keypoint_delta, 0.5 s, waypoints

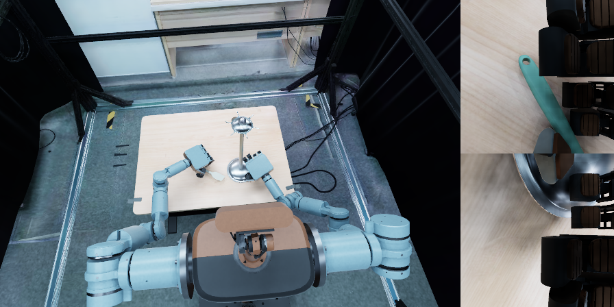R 81 1220 619, 6 97 23, 11 22 -97, 14, tips -72 -81 100, -70 -101 105, -49 -116 107, -14 -82 62, 5 -92 53. L -170 1226 625, -36 93 -1, 45 19 88, 10, tips -72 84 98, -70 109 105, -43 107 97, -12 82 61, 8 91 52. Camera 1238, -2 87 50, 100 2 0

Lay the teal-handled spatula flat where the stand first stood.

R505493499500500502501501493t499500501i500500500m500501500r500500500l500500500 L500496500508503516492496484t499497503i499503502m494517510l500500500
